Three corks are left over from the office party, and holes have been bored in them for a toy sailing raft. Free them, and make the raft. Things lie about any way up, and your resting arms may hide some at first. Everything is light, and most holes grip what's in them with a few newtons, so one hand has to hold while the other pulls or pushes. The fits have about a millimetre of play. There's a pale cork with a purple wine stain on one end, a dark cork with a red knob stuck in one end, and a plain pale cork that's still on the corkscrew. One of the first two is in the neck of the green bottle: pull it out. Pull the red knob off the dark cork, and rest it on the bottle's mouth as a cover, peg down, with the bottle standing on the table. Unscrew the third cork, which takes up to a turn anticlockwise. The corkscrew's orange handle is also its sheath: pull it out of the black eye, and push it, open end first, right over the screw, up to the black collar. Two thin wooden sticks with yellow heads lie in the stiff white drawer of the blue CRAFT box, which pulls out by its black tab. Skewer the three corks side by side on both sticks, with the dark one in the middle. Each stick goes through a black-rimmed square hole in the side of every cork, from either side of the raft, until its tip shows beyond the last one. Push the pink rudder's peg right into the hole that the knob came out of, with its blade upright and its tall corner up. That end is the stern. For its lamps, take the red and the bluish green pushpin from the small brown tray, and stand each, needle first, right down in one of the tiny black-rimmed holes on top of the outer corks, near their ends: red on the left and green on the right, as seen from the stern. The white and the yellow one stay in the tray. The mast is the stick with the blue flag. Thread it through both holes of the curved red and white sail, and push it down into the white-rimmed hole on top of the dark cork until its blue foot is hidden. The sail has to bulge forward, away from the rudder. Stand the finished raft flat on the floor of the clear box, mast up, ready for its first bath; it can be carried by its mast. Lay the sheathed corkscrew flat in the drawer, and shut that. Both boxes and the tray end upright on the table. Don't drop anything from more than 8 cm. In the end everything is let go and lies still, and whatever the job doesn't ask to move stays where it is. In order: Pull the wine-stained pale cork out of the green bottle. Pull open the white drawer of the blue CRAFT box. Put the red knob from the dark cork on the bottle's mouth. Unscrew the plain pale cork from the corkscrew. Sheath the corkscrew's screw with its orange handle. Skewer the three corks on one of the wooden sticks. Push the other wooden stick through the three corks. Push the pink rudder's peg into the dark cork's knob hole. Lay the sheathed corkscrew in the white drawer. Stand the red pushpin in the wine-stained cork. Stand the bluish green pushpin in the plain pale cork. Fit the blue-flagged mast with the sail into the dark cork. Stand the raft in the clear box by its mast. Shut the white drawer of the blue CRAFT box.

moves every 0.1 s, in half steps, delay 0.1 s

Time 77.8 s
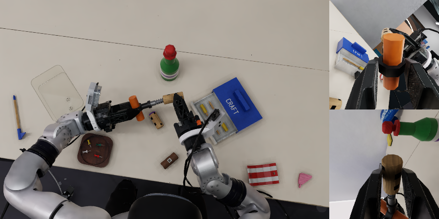C574 R509698314468519593516598486022e556712248 L487701307596485523504425434028e427685260

R508502501 L497494507
R512504502 L495496507e501518492
R517504504e496510484 L495496505e501522490
R517506504e493512483 L497496505
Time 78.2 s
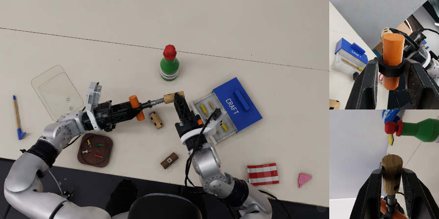C574 R510697314467518593517598487022e557712248 L487701308596485523505425434028e427686260

R517506504 L500492502
R513508504 L503498495
R509510503494502501490 L501502496
R506512501494502501490 L501502496
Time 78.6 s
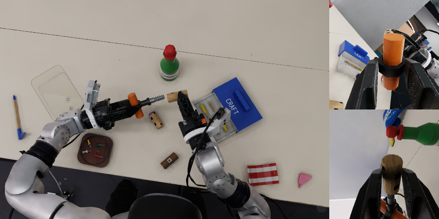C574 R512696315467517593516598488022e557713246 L487700309596486524506426433028e427687259

R506512501494502501490
R504512501
R504512501
R504512499
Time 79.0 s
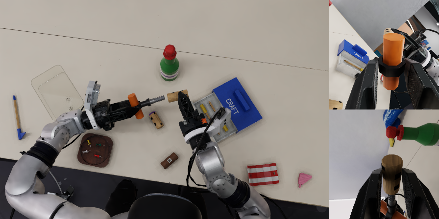C574 R512696315467518593516598487022e557713246 L487700308596485524505426433028e427687259

R504508499
R502504500
hold
hold
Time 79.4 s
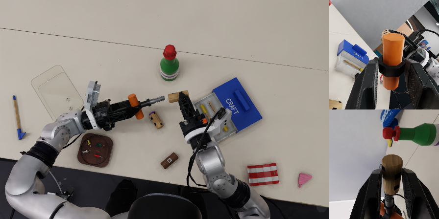C574 R512698315467519593515598485022e557713246 L487700308596485524505426433028e427687259

R497530507 L498500498510500502490
R494558515 L497502496523500503490
R489576518 L495500497529500504490
R488564516486504502490e463522485 L495500497537500507490
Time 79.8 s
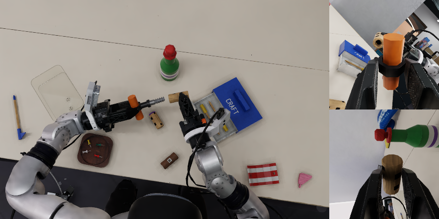C574 R512704316468520593515598484022e555715244 L487701308596485522506430429028e427688258

R488552512472512504490e449520499 L493502497542500508490e505524491
R494538513466518503490 L493502493546500507490e504526489
R504540514465522499490 L491500495548500509490
R502538512466522501490 L489496496550498511490
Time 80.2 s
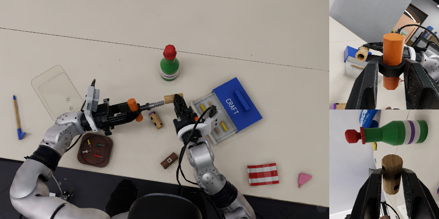C574 R510714318473535590511594467022e548717244 L486702306597484518508449414028e427692257

R501540510464522503490 L491502493548500509490
R499540510464520503490e448498520 L493504491546500509490
R499540510464520501490e449494522 L493504491546500509490
R501538510464520501490 L493504491546500509490
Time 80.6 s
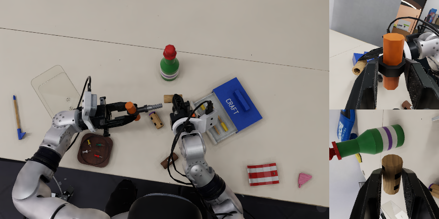C574 R509721320482554582502584445022e541717248 L485702305598484514510475404028e428694256

R501536510464520499490 L493504491548500507490
R499536506464520503490 L493504491548500507490
R501536506464522503490 L490504489546498509490
R499536504464520503490 L490504489546500509490
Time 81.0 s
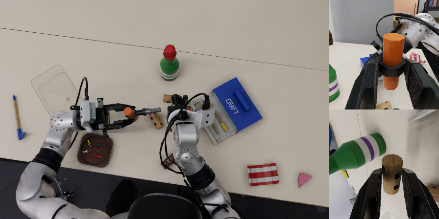C574 R509728321490572569493569428022e533714253 L484702303598485510510502401028e429696256

R499534504464520501490 L492504489546500509490
R498532502462520502490 L495504491546500509490
R498530502462520502490 L495504491546500509490
R498528500472514502490 L495504493538500509490
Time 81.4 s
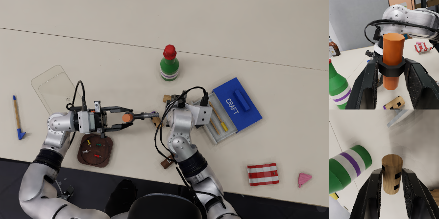C574 R509734322496586552481550416022e529710258 L483703301599488506509529405028e430698256

R496526499482508503490 L495504495529500506490
R496518499492504501490 L497502496523500505490
R492510503496502501490 L499502496521500503490
R493506505 L499500496517502504490
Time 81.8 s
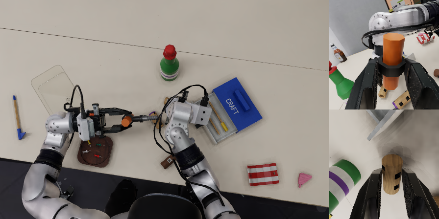C574 R510740321498592540474538411022e526707261 L482704300599491504508545411028e431699256

R493504505 L497500494527502504490
R492506503e485500496 L497502494535502507490
R492506501e485500496 L499502496529500506490
R498506500 L500500498515500504490
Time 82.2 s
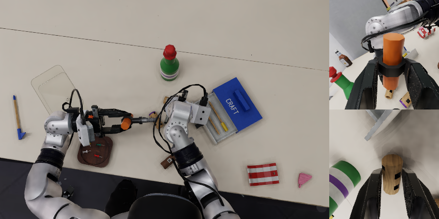C574 R509741322497591541473538412022e525706261 L481704300600493502506558419028e432700256

R500504498497496494490
R497504496499498494490
R497504496
R497504496
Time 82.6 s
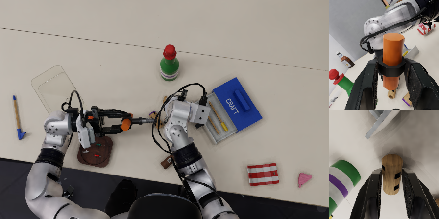C574 R509741322497591541473538412021e524706261 L481704299600494502505561421028e432700257

R499504496
R499504496
R499504496
R499504496
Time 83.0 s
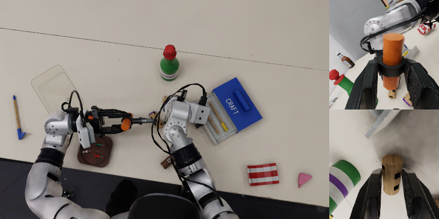C574 R509741322498591541474539412021e524706261 L482704299600494502505562422028e432700257

R500504498
hold
R499504496
R499504496498498500514
R499502496498498500514
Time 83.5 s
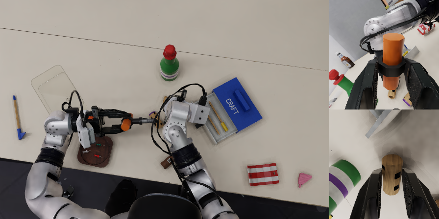C574 R509741322498591541474539412022e524706261 L482704299600494502505562421028e432700257

R500502498498498500512
R497506492
R497508492
R497506492
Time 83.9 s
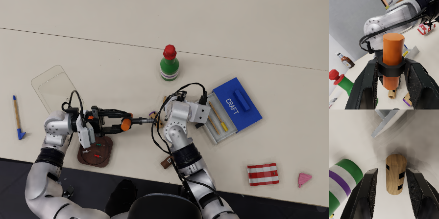C574 R510740323498590543474541412033e525706261 L482704299600494502505562421028e432700257

R497508492
R497508492
R497506492
R497480482
R498452474
R523444503513500492500
R544446540532500485500
R536466537528500488500
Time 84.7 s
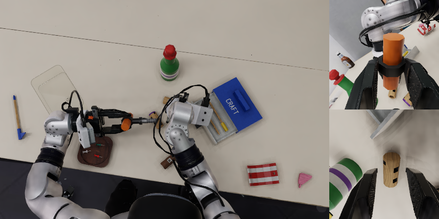C574 R512736320500591541474540412034e526707260 L482704299600494502505562421028e432700257

R524460529532498485500
R519450521538496482500
R525438520545496477500
R523432519547496475500
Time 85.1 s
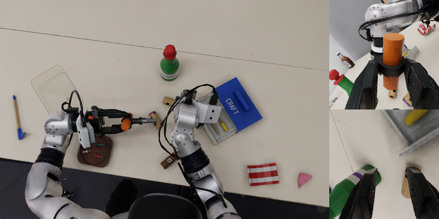C574 R518732324508583556479556420034e530709259 L482704299600494502505562421028e432700257

R521430517547494475500 Le497490505
R518430515545494475500 Le495488507
R516432512545492475500
R516432510545490475500e513516478
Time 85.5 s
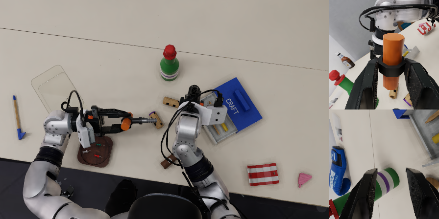C574 R523724326518566573491575435034e533713255 L482704299600494502505562422028e431699257

R515432506545490473500e515516476
R515430506545490473500
R513430504545488473500
R508434501541486474500
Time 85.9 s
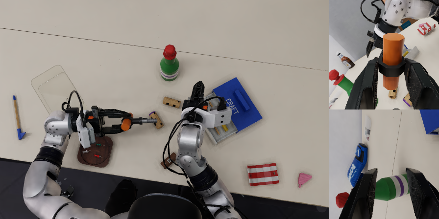C574 R527715326522544587507588454034e537716251 L482704299600494502505562421028e431699257

R506436497541486474500
R503436495541484474500
R503438491539484474500
R502438490539482474500
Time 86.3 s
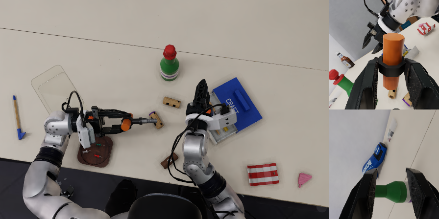C574 R529708326520522596526593474034e543717247 L482704299600494502505562421028e431698257

R498442488537480474500 L508500497492502503490
R498444486535480475500 L517502493485504506490
R494448485533478475500 L525504488477506509490
R493452483533476475500 L528506486475508510490e486474500
